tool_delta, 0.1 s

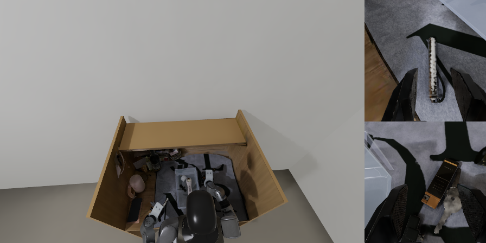R 155 1052 434, -10 63 77, 99 11 4, 52. L -151 1042 226, 31 67 67, 86 10 -50, 35. Camera 1111, -1 72 69, 100 2 0

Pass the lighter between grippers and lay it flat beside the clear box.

R497504506499498501501 L500500500500500500501
